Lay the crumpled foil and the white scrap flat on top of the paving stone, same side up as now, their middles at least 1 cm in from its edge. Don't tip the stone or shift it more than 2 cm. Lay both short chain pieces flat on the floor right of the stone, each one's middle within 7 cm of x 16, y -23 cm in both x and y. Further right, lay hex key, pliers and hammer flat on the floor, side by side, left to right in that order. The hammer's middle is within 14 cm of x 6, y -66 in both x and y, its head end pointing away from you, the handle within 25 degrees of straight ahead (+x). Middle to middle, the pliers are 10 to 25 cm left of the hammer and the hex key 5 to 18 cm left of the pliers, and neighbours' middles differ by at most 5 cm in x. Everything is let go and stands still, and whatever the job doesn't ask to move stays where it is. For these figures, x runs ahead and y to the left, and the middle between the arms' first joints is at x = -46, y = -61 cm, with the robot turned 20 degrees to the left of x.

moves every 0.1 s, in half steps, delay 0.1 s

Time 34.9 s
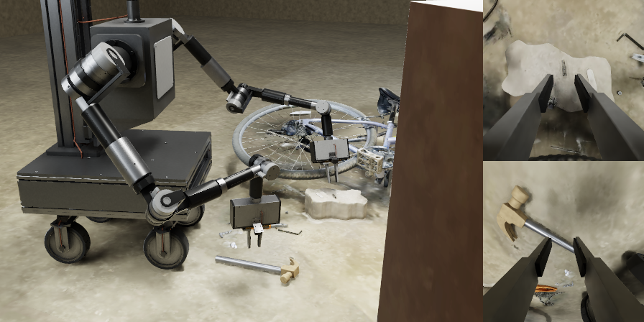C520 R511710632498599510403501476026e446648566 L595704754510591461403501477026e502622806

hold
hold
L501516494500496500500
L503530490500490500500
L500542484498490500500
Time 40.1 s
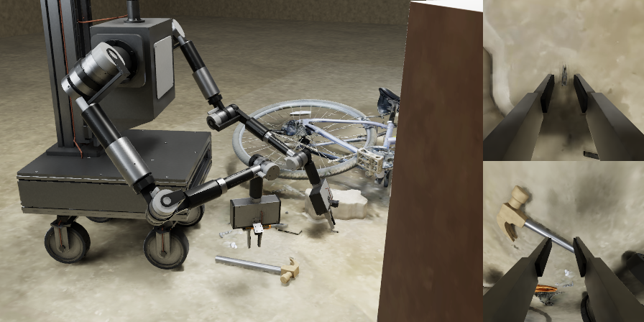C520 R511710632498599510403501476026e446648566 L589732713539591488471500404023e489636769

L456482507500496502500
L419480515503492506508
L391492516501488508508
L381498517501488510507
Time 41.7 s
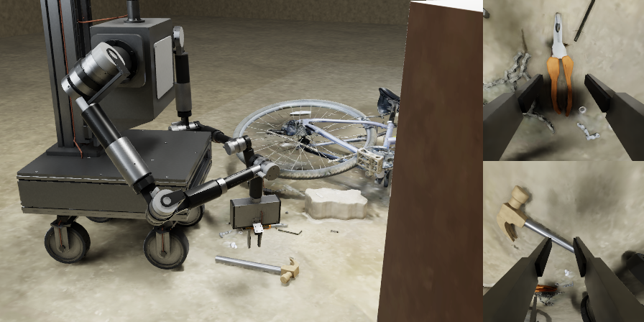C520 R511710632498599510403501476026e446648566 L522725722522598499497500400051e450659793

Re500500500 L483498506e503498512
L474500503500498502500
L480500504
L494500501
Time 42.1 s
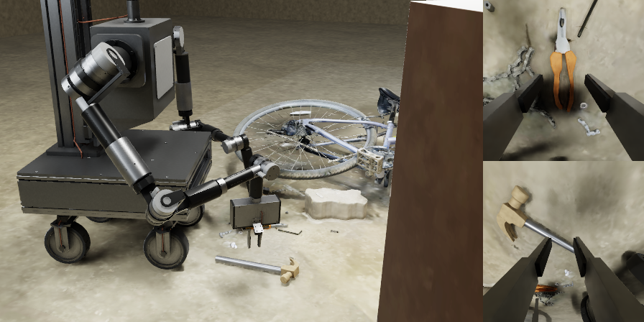C520 R511710632498599510403501476026e446648566 L519724723521598499499500400051e451658796

hold
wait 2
L502516500
L504530498496500500500
L504540500
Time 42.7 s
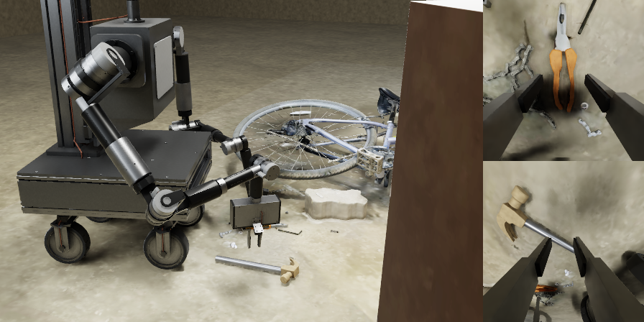C520 R511710632498599510403501476026e446648566 L518726723522598499499499400051e450658796

L504546502496498500500e481506494
L504540502e483506490
L502532500
L504522500
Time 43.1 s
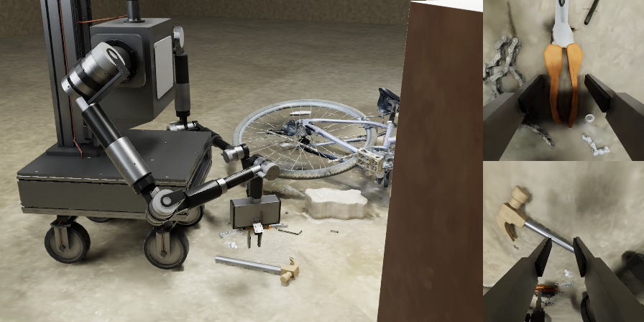C520 R511710632498599510403501476026e446648566 L519735723521598497500496400051e448659796

L504514500
L502510500
L502508500
L502504498500502500460
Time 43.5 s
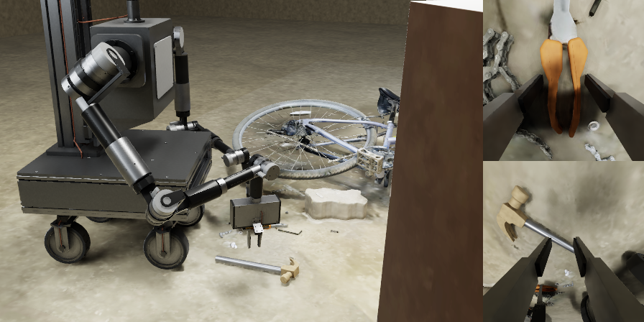C520 R511710632498599510403501476026e446648566 L519739723521598497500497400051e448659795

L500502500500502500460
L500500500500500500460
L502500500500500500460
L502500498500500500460
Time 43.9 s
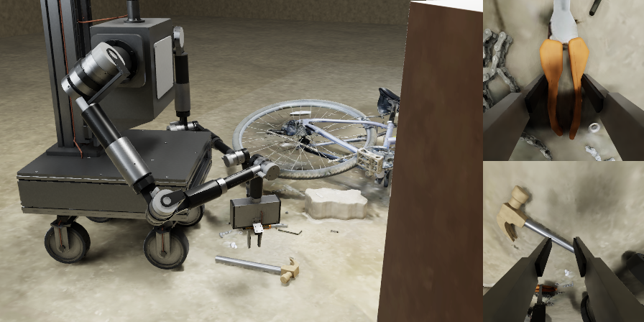C520 R511710632498599510403501476026e446648566 L519739723521598497500497400043e448659795

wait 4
L500474500
L502448498
L517448468500518498490
L532460440500536498490
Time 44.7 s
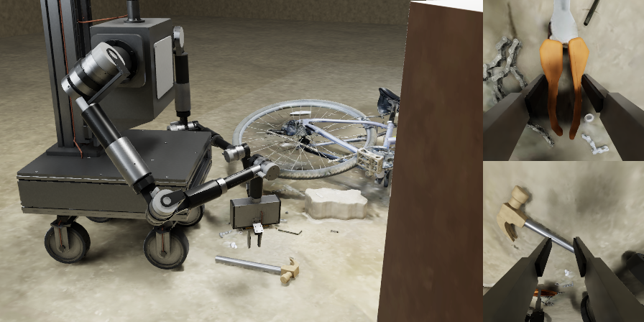C520 R511710632498599510403501476026e446648566 L520733723520598497497497400043e450658794

L546480419500550500490
L554494402500560500490e572476438
L549508414500556498490e555476436
L542516419498550500490
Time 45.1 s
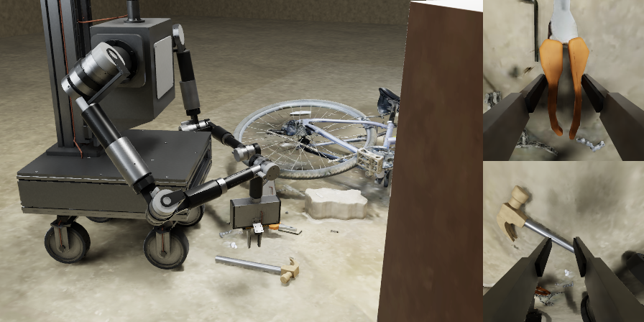C520 R511710632498599510403501476026e446648566 L528730705518598489458498409043e463654786

L527528455500526500490
L516540484
L504532496e486504479
L500518498e482506484
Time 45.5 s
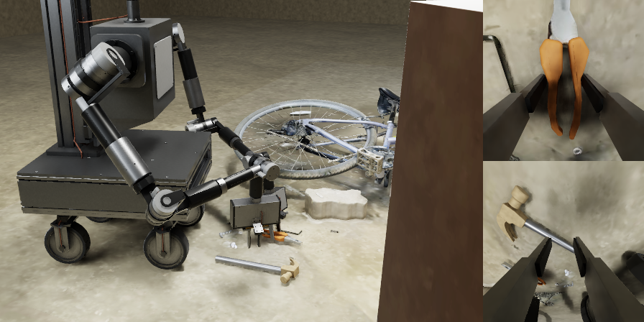C520 R511710632498599510403501476026e446648566 L533737697515598486444497418043e469651779

L498508498498500500515
L500502500500500500515
L500500500500500500509
hold
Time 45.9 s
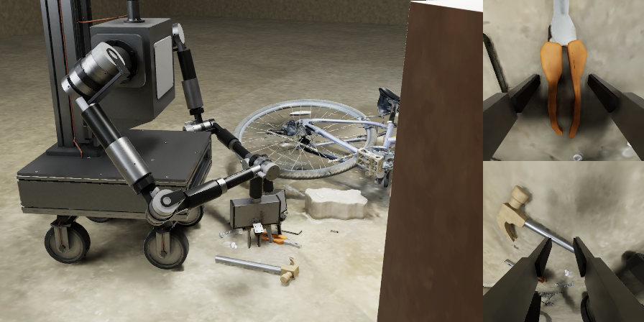C520 R511710632498599510403501476026e446648566 L533738696516598485443497418059e467652777

hold
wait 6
L496476502
L493452507
L483452510498516500500
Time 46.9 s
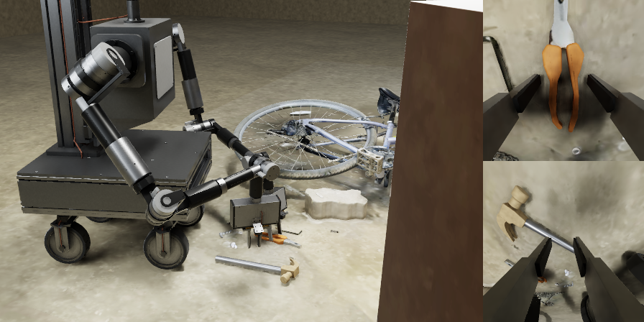C520 R511710632498599510403501476026e446648566 L533734696516598485443497418057e467652779

L469464513496532498500
L462482516494546499493e481510550
L454494519494556499493e481508550
L454498519494556499493
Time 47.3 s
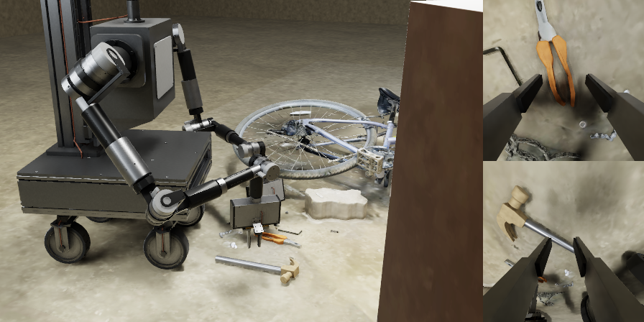C520 R511710632498599510403501476026e446648566 L526728699512597478422495437052e466653788

L454498519494556499495
L456498521494556499494e493498545
L456498521492558499495e490500537
L452498517492556499494
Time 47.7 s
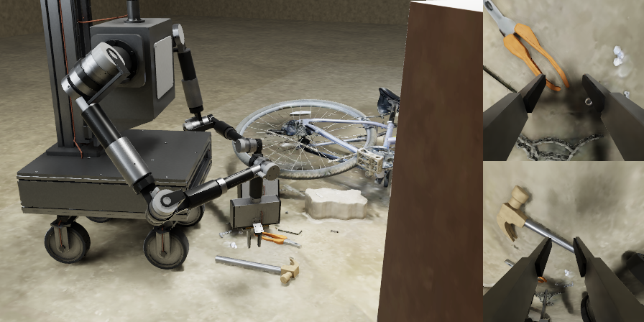C520 R511710632498599510403501476026e446648566 L516727703501595470403494478044e465653798

L454498519494556499495
L454498519494556499494e498496522
L456498521494556499495e491502513
L452498517492556501494
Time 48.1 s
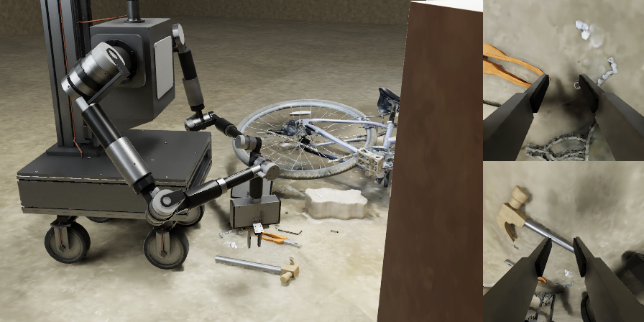C520 R511710632498599510403501476026e446648566 L506727707488594468403495522036e466651805

L456496517492556499495
L456496519494556499494e498500502
L456496519494558499495e489508491
L457496511492552499495
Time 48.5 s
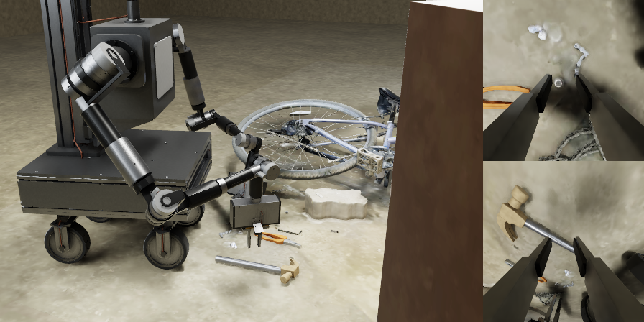C520 R511710632498599510403501476026e446648566 L495726711475592472422498562028e467650807

L461498512494546499500
L479498508496526500500e491506493
L496500502e485510490
hold
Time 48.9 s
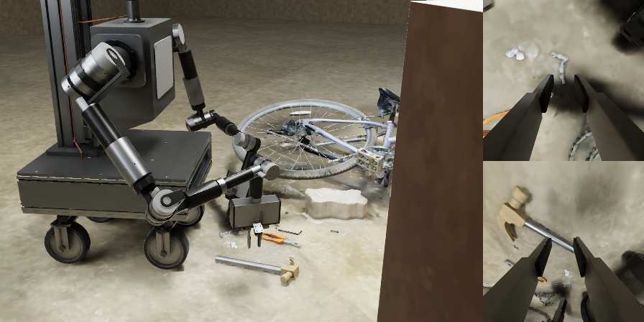C520 R511710632498599510403501476026e446648566 L489725713468591475441501581025e467651807

hold
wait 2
L496514496
L493530493500504500500
L487540489e470518467
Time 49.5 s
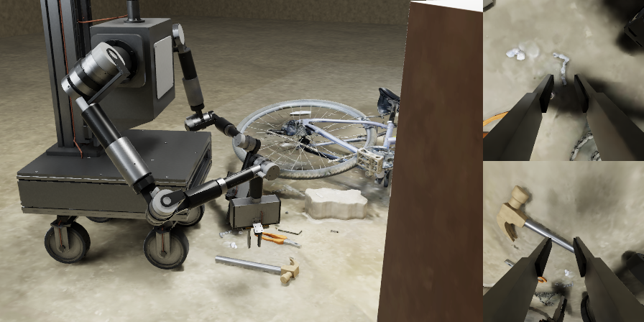C520 R511710632498599510403501476026e446648566 L489727712467591475441501581025e465652805

L487544487502504500500e462522462
L485534488
L489524491
L493518495
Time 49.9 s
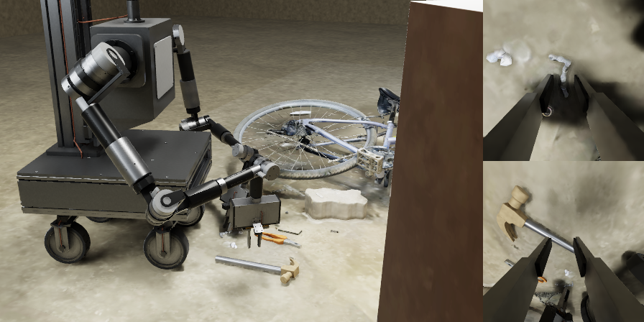C520 R511710632498599510403501476026e446648566 L486735710467591477443500582025e461655799

L494516497e472512483
L496510498e470512483
L493506495
L498506498
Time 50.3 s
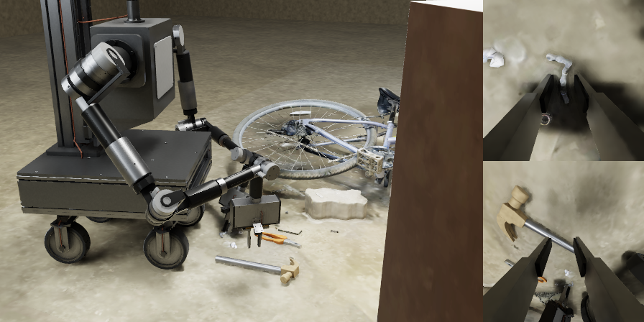C520 R511710632498599510403501476026e446648566 L485738709467591477443500582025e457656797

L498506500
L498502500500500500475
L500500500500500500475e492504497
L500500500500500500490e492504497
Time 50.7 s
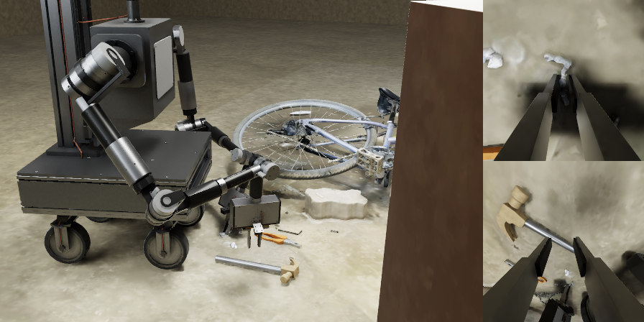C520 R511710632498599510403501476026e446648566 L485739709467591476443501582011e457657796

L500500498498500500490
L500500500500500500490
hold
hold
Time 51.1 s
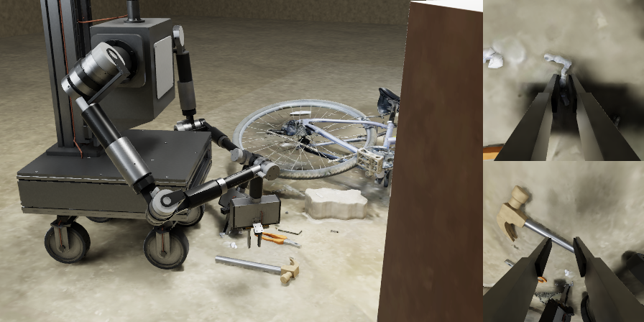C520 R511710632498599510403501476026e446648566 L485739709467591476443501582010e456657796

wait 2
L500476500
L500452500
L530450497498486498490
L558458496498472498490
L594476494500456500490
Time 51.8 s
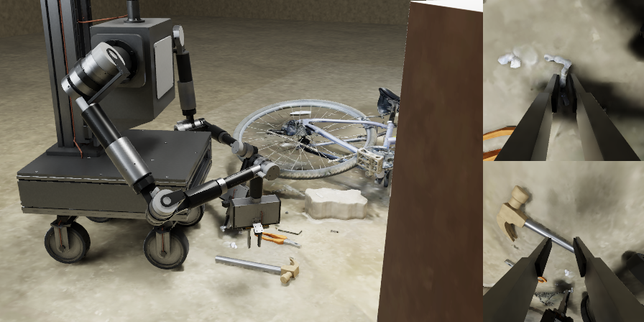C520 R511710632498599510403501476026e446648566 L488731708468591474437501578010e456657796

L618494491500446500490
L624500493500442500490
L622500493500442500490
L626498492500442500490
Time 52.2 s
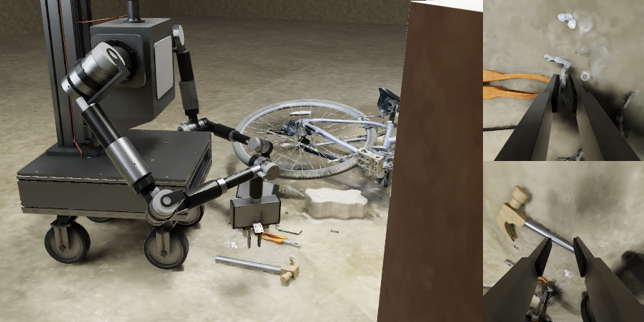C520 R511710632498599510403501476026e446648566 L512729708481591464412500547010e460656792

L624498491500442500490
L626498490500442498490
L624498491500442500490
Re500500500 L570496494498468500490e528486481
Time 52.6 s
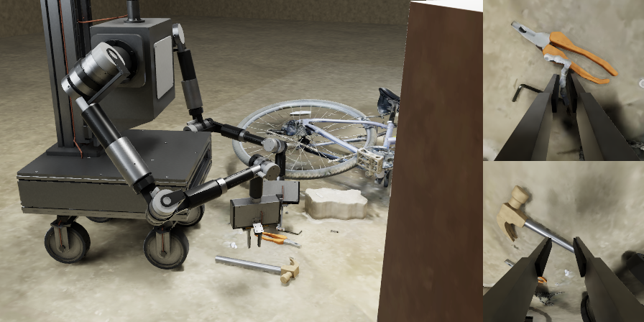C520 R511710632498599510403501476026e446648566 L539730706499592460400500503010e465653785

Re500500500 L518496496498494500490e519492512
L554500498500474500490
Re500500500 L554500500502474500490e527486493
Re500500500 L516498496e522490516
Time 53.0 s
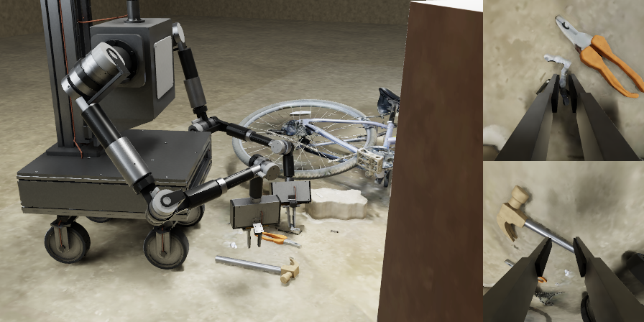C520 R511710632498599510403501476026e446648566 L550730705507591460401500485010e470651782

L556500496500476500490
Re500500500 L554500500500476500490e527484491
Re500500500 L518496496500494498490e519490512
L552500498502474498490
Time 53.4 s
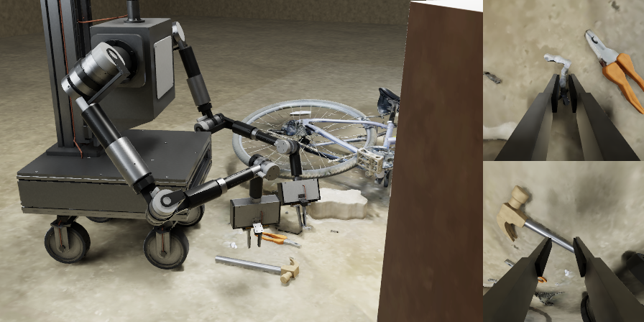C520 R511710632498599510403501476026e446648566 L559729704512591460404501473010e476647781

Re500500500 L552500500502474500490e529480485
L568498493498470500490
L586510493500460500490
L578518494500462500490
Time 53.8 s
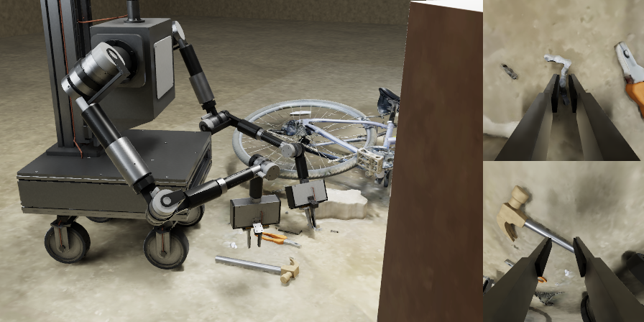C520 R511710632498599510403501476026e446648566 L572731705520591465413501451010e482643778

L542528494500480500490
L513532493
L502528500e521482494
L502516500e518486502
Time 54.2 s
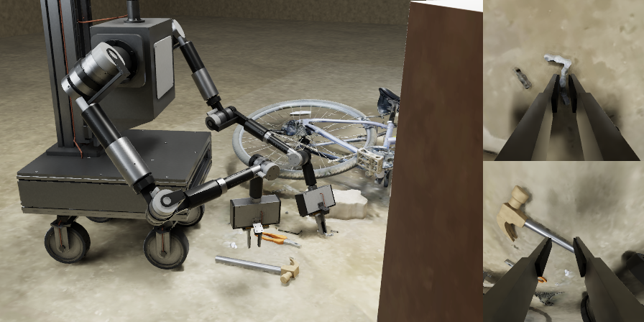C520 R511710632498599510403501476026e446648566 L579737704525591468420501440010e488637769

L502508500500502500515
L500502500500502500515
L500498500500500500505
hold
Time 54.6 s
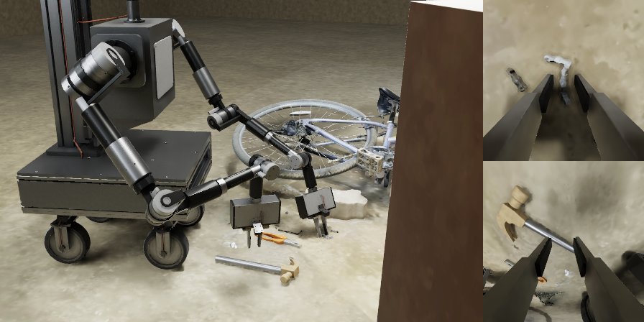C520 R511710632498599510403501476026e446648566 L579739703525591467419500441025e490635770

hold
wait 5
L495476507
L488450515
L449456510498512498500
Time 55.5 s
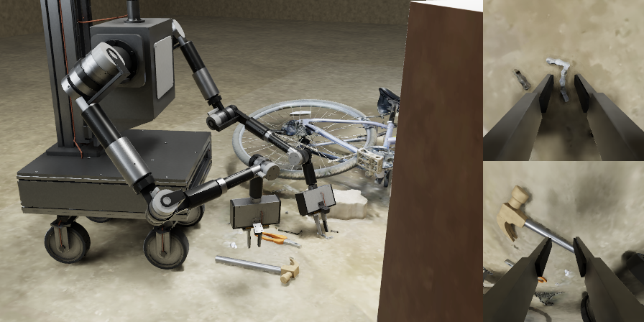C520 R511710632498599510403501476026e446648566 L579734704524591467419500441025e488638773

L413466497496524498500
L383488493496530500500
L372496488496534498500
L366502486496536500504
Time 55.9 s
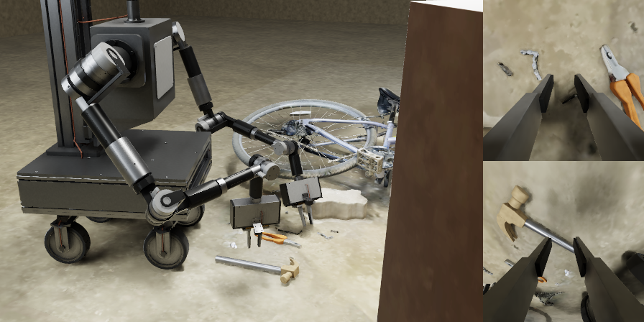C520 R511710632498599510403501476026e446648566 L560728703519590461410500456025e476648786

L370500486496536500500
L368498484496536498500
L368500484496536498500
L366498484496538500500
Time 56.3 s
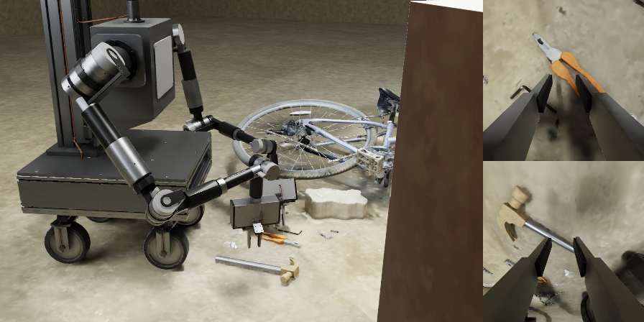C520 R511710632498599510403501476026e446648566 L533727700509589454402501482028e464654797

L370498486496536500500
L376498485496534500506
L376498487496534500506
L408498490496526498500
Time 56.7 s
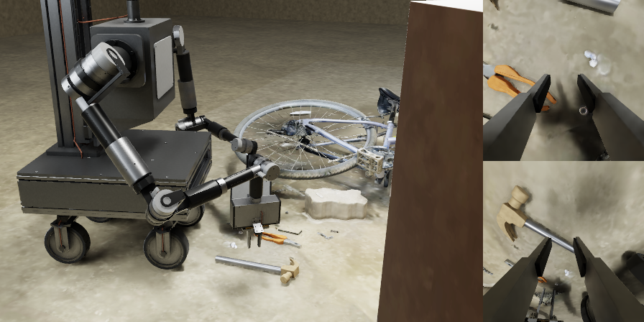C520 R511710632498599510403501476026e446648566 L506726696496587451400501510033e455656804

L435500493498518500500e462512498
L468500497500508500500e471510489
L492500497
hold
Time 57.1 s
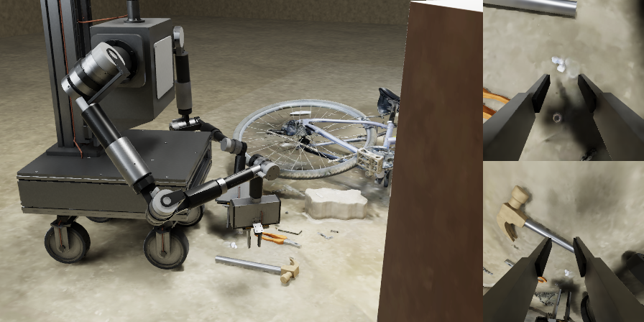C520 R511710632498599510403501476026e446648566 L493726695490587451402501521034e450657805

hold
hold
L499514494494500503500
L498528486488498503500
L498538480488496501500
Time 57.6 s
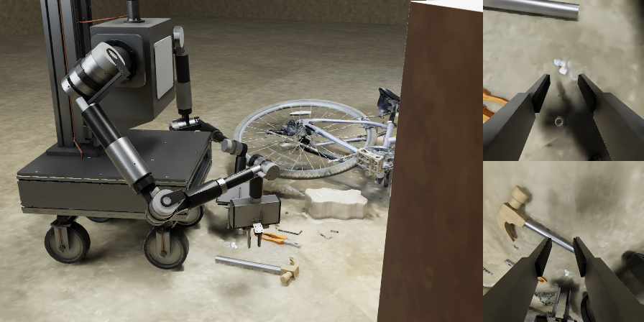C520 R511710632498599510403501476026e446648566 L494728694490585448402501520034e449657805

L493544477488498503500
L494536481492500503500
L496524484e487506475
L497516488e487506477
